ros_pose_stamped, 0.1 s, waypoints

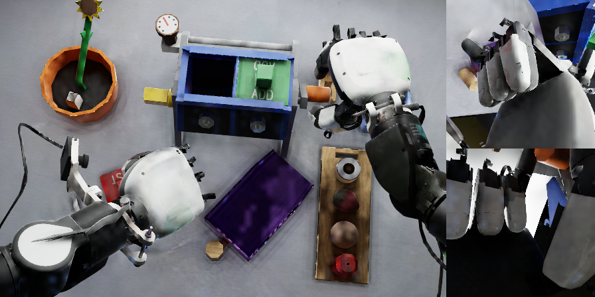R 554 -78 82, 11 77 -63, -98 -1 -18, 37, tips 44 105 69, 46 42 75, 27 74 5, 40 74 -9, 51 73 -27. L 367 143 84, -27 -5 -96, 64 -76 -14, 34, tips 35 -103 70, 35 -43 72, 12 -75 5, 24 -76 -10, 38 -78 -26. Camera 229 24 890, 27 3 -96, 11 -99 0
right_pose: {position: {x: 0.5541, y: -0.0777, z: 0.0824}, orientation: {x: -0.669, y: 0.607, z: 0.240, w: 0.354}}
right_gripper: {position: 0.0375}
right_thumb: {thumb_x: 0.0436, thumb_y: 0.1050, thumb_z: 0.0688}
right_index: {index_x: 0.0456, index_y: 0.0423, index_z: 0.0747}
right_middle: {middle_x: 0.0268, middle_y: 0.0744, middle_z: 0.0045}
right_ring: {ring_x: 0.0402, ring_y: 0.0742, ring_z: -0.0090}
right_little: {little_x: 0.0513, little_y: 0.0729, little_z: -0.0270}
left_pose: {position: {x: 0.3670, y: 0.1428, z: 0.0841}, orientation: {x: -0.927, y: -0.349, z: 0.135, w: 0.022}}
left_gripper: {position: 0.0339}
left_thumb: {thumb_x: 0.0349, thumb_y: -0.1028, thumb_z: 0.0701}
left_index: {index_x: 0.0351, index_y: -0.0429, index_z: 0.0716}
left_middle: {middle_x: 0.0123, middle_y: -0.0746, middle_z: 0.0049}
left_ring: {ring_x: 0.0242, ring_y: -0.0764, ring_z: -0.0097}
left_little: {little_x: 0.0380, little_y: -0.0775, little_z: -0.0259}

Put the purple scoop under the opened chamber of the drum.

right_pose: {position: {x: 0.5544, y: -0.0776, z: 0.0821}, orientation: {x: -0.669, y: 0.608, z: 0.242, w: 0.353}}
right_gripper: {position: 0.0431}
right_thumb: {thumb_x: 0.0437, thumb_y: 0.1035, thumb_z: 0.0686}
right_index: {index_x: 0.0456, index_y: 0.0426, index_z: 0.0746}
left_pose: {position: {x: 0.3509, y: 0.1087, z: 0.0898}, orientation: {x: -0.993, y: -0.102, z: 0.054, w: 0.040}}
left_gripper: {position: 0.0403}
left_thumb: {thumb_x: 0.0351, thumb_y: -0.1014, thumb_z: 0.0698}
left_index: {index_x: 0.0351, index_y: -0.0441, index_z: 0.0712}
